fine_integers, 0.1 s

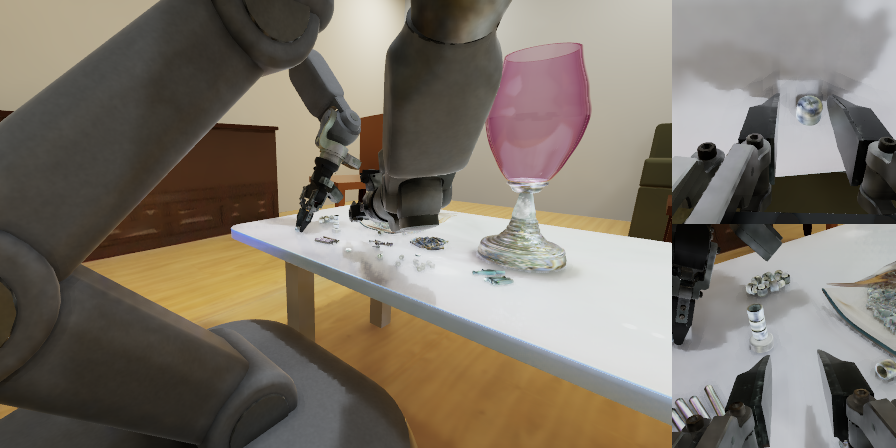R 267 42 58, 47 81 -34, 87 -50 0, 30. L 221 209 12, -43 11 -89, -26 -97 0, 29. Camera -287 -452 217, 68 70 -23, 72 -70 0
26677,4208,5765,-18973,-10956,-13302,3014,22070,20899,1226,-29771,3976,7065,2909

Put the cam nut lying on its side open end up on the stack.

26679,4213,5755,-18988,-10952,-13288,2870,22008,21070,1312,-29736,3986,7063,2866
